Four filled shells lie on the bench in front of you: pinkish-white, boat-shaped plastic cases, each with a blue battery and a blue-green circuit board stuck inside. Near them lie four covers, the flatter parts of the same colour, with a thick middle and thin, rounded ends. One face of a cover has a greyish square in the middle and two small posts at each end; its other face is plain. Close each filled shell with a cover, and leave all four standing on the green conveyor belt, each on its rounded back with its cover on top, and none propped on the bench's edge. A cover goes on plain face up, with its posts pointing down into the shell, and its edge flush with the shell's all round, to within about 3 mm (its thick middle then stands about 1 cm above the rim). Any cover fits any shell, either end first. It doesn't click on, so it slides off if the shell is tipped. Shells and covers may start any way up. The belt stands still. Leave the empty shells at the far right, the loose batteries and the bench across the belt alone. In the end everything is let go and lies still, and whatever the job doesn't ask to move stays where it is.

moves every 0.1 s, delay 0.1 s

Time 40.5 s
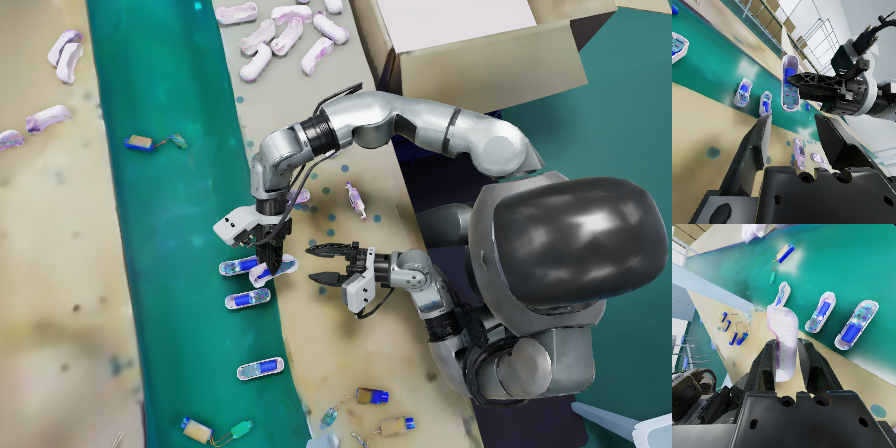C578 R473691269491561422441560554021e514650321 L488691274402517508494431572049e553691230

hold
L489502499500502499500
L477503499500503498500
L473506498500502498500
L475508498
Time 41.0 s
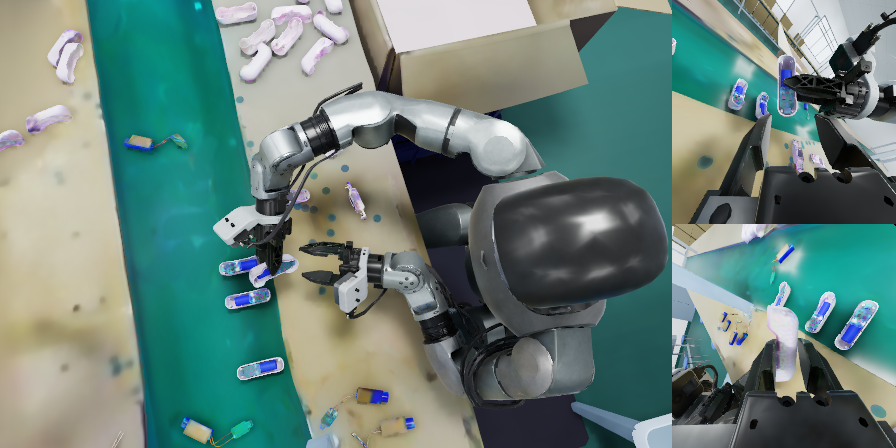C578 R473691269491561422441560554021e514650321 L484690274402516512497430572049e551690230

L481507498
L484504498
L489503497500499499488
L493502498500499499488
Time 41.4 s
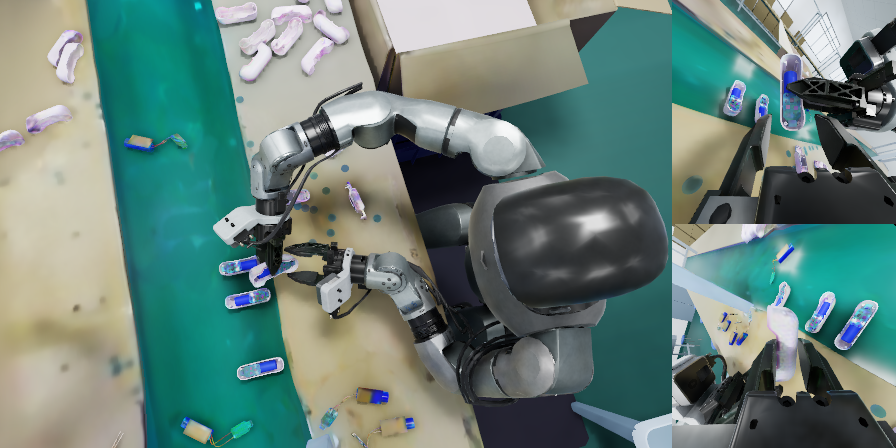C578 R473691269491561422441560554021e514650321 L479692275402517512497431572046e549689231

L495501497500499499460
L496500498501499499462
L497498499501500500475
L497498499501499500475
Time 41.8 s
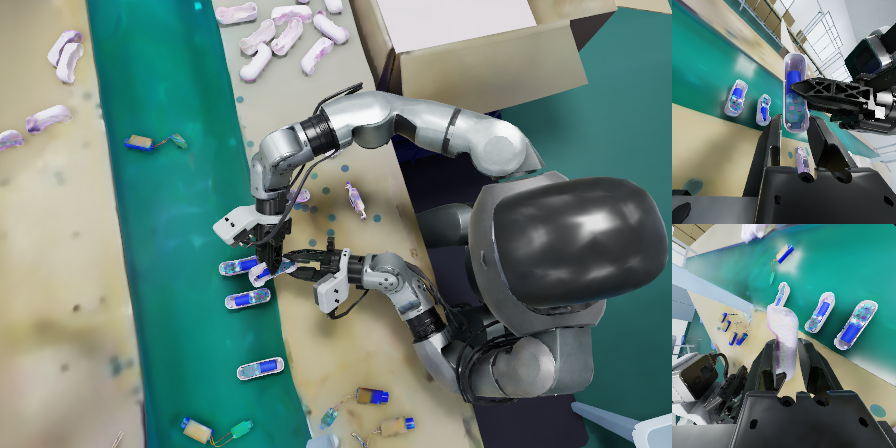C578 R472691269491562422441560554021e514650321 L478693274402519511495431572026e548689231

L497498499501499501475
R501500500500500500516 L497498498
R501500500500500500516 L498498498
R502500499499500500513 L499498499
hold
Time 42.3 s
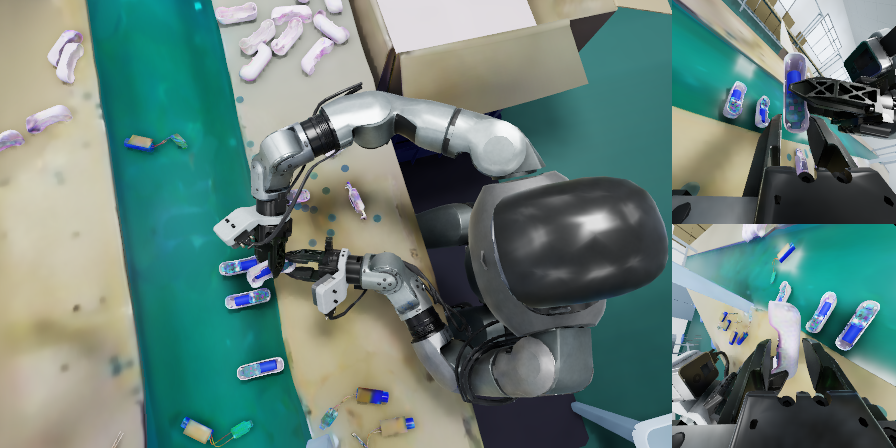C578 R473691269492561422441560553035e514650321 L477692274402518511495430571026e548689232

hold
R498500502
hold
R499495513502501501513 L498506492494501494490
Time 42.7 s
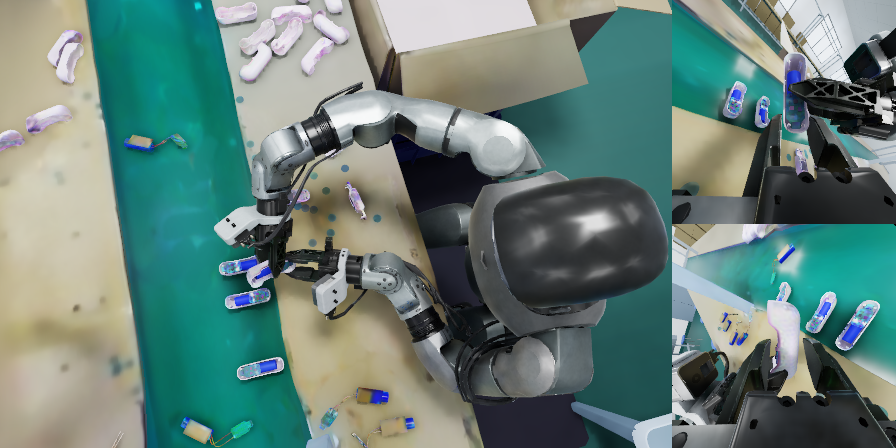C578 R473691269491561421441560553035e514650322 L477692274402518511495430571026e548688231

R500490526503503501513 L496511484488502489490
R499502530508507504507 L496513481486502486490
R498517526511511506500 L497513482486502485490
R496523523513513508500 L496513481486502485490
